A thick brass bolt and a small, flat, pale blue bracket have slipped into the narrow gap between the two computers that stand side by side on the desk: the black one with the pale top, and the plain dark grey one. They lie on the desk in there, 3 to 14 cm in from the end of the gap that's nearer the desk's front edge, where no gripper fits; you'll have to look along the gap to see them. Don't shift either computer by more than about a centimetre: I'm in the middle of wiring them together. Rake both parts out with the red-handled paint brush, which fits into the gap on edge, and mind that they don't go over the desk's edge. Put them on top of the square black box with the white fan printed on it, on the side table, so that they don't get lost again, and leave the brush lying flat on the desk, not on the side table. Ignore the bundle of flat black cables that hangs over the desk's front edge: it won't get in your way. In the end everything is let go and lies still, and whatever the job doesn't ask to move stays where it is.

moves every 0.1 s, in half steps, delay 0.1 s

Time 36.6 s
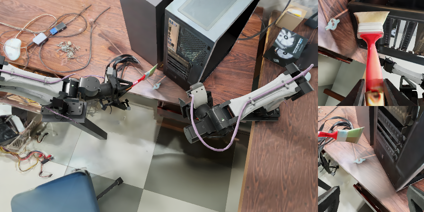C572 R532690324462551577589499545074 L472705340586536536529407523019

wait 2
L516502511502500502490
L531504525503498504490
L545508537503498508490
L553504540503498508490
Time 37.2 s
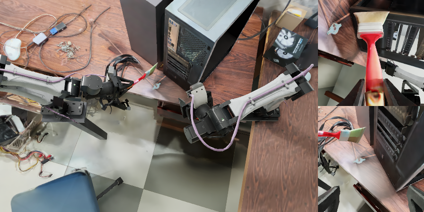C572 R532690324462551577589499545074 L474707344583539539532408524019

L555502539503498508490
L555504537503500508490
L553508538502500510490
L551514538500498514490
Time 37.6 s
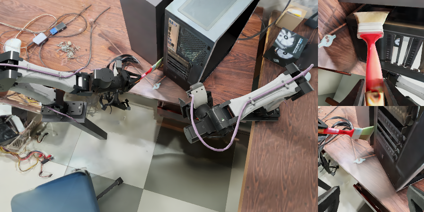C572 R532690324462551577589499545074 L482707351581542542535410524019

L549516538501498516490
L547520539501498516490
L545524541501498516490
L545524541501498516490
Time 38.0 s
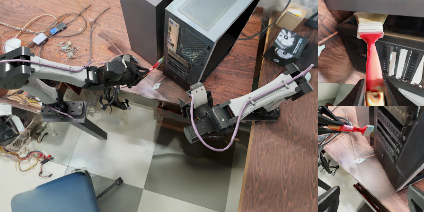C572 R532690324462551577589499545074 L491707359577546544539411525019

L542530533500498514490
L537536526500498510490
L523550514500498512490
L513558506500500512490
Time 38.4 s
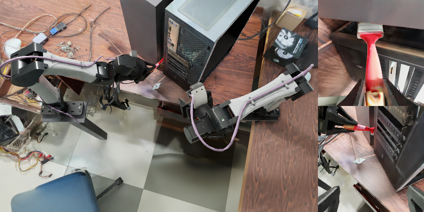C572 R532690324462551577589499545074 L497711364574550546542413527019

L507540503501500508490
L507522503
L507508503
L507506503
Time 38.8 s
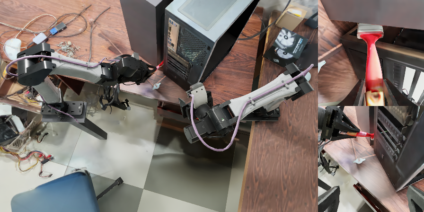C572 R532690324462551577589499545074 L497715364572553545545415527019

L507508503
L507508503
L505508503
L502504502
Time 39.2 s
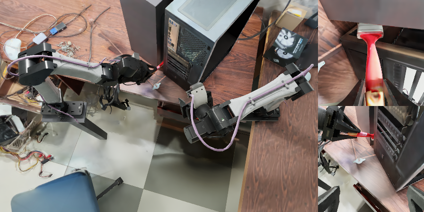C572 R532690324462551577589499545074 L497716364572553545546415527019

hold
L502496502
hold
hold
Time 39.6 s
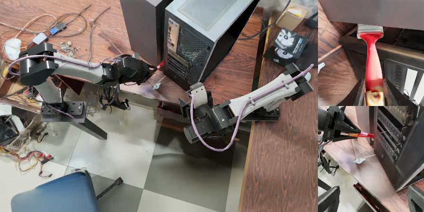C572 R532690324462551577589499545074 L497716364572552546545415526019

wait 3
L498508502
L497514507500500498490
L497522505
L492528503
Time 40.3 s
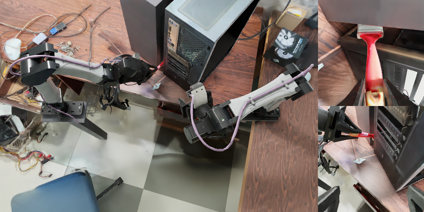C572 R532690324462551577589499545074 L498716365572551546544414526019

L488528500
L486526498499500504490
L481520495
L474516490
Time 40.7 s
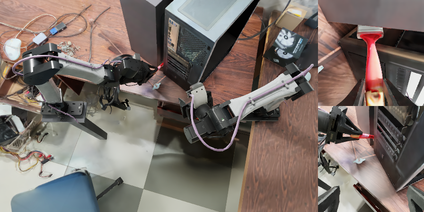C572 R532690324462551577589499545074 L498718365573550547543414526019

L467516487
L465512484
L462510482
L460510480
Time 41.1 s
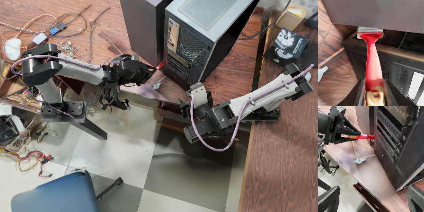C572 R532690324462551577589499545074 L496719364572550547543413525019

L461508476
L459508474497498505490
L457510473494498503490
L457508473494496503490
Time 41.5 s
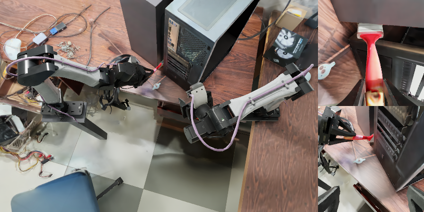C572 R532690324462551577589499545074 L492719361573550547544414524019

L457508473494496503490
L457510473494496503490
L457510473496496503490
L457510473496496503490
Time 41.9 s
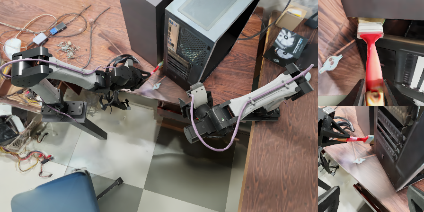C572 R532690324462551577589499545074 L489719357573550547544414524019

L457510473496496503490
L457510475494496503490
L457508475494496503490
L457510475495496505490
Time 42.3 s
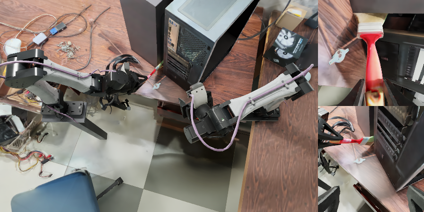C572 R532690324462551577589499545074 L485719353573550547544413524019

L455512473497496505490
L453514473497496507490
L458494477499496504490
L464474482502498502490
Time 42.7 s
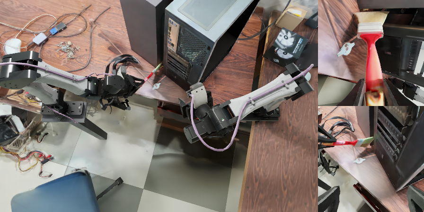C572 R532690324462551577589499545074 L482719348573551546545414524019

L458454481503504493490
L450444478502510488490
L440450482502514486490
L438460482500514486490
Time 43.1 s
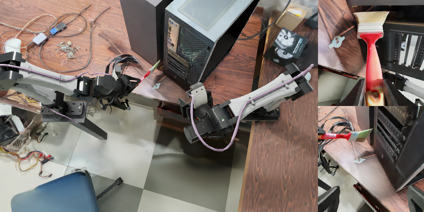C572 R532690324462551577589499545074 L477707346579542546536409521019

L457486485499512494490
L473508486498510502490
L486524488499508508490
L486528490498506511490
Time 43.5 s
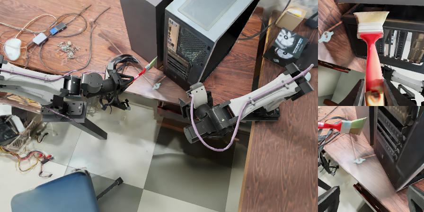C572 R532690324462551577589499545074 L473702345583536543531407519019

L486528490497506509490
L487526492497506509490
L488520492499504506490
L493508495
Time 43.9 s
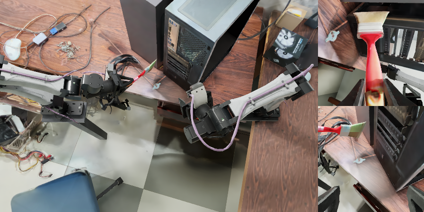C572 R532690324462551577589499545074 L472705344582540541535408519019

hold
hold
hold
hold
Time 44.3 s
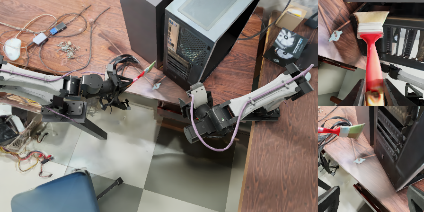C572 R532690324462551577589499545074 L471705344582540541535408519019

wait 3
L520496511503494491490
L540492522505488483490
L554502529507484483490
L558506531507482483490
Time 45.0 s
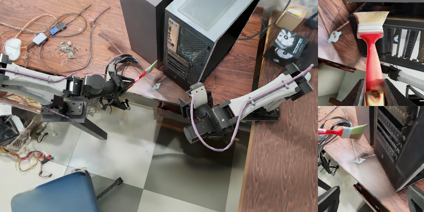C572 R532690324462551577589499545074 L475709345581539543535408519019

L560498532507482481490
L563490536507482481490
L564484540507482479490
L562486544507482481490
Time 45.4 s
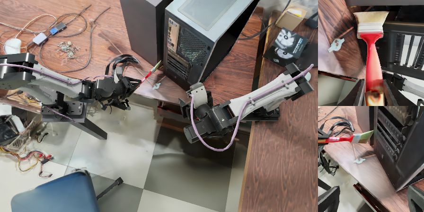C572 R532690324462551577589499545074 L482715348579538549533407519019

L559490547507484483490
L556494545508484485490
L554496544506484485490
L551500540506484487490
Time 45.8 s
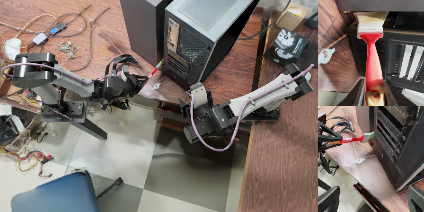C572 R532690324462551577589499545074 L490718354577534555529406518019

L540506532504486487490
L531512525504488489490
L519520519503490493490
L517526515503492495490
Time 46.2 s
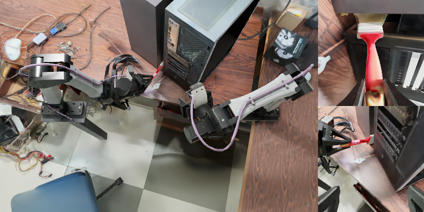C572 R532690324462551577589499545074 L494723356575533558527406518019

L514512514503494495490
L512500512503494493490
L510498511501496496490
L508498511501496496490
